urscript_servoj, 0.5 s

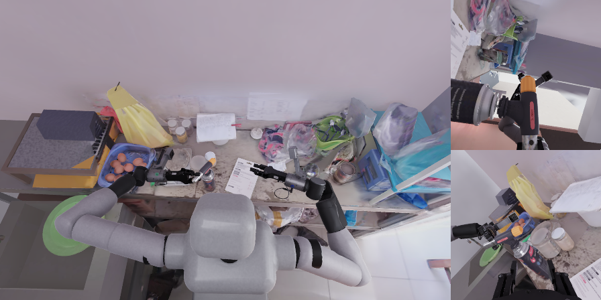R joints -17 50 12 -125 85 44 26, 355 -105 247, 39 91 -15, 65 -39 -65, 44. L joints -100 76 132 -99 -136 63 -54, 314 144 241, -3 -100 6, 22 5 97, 21. Camera -84 -4 1178, 49 3 -87, 2 -100 -2
servoj([-0.2960, 0.8803, 0.2040, -2.1743, 1.4849, 0.7726, 0.4540]) # right
rq_move(94) # right
servoj([-1.7384, 1.3261, 2.2970, -1.7289, -2.3654, 1.0922, -0.9364]) # left
rq_move(177) # left

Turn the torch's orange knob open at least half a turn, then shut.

rq_move(89) # right
servoj([-1.7105, 1.3096, 2.2968, -1.7116, -2.3321, 1.0738, -0.9746]) # left
rq_move(255) # left
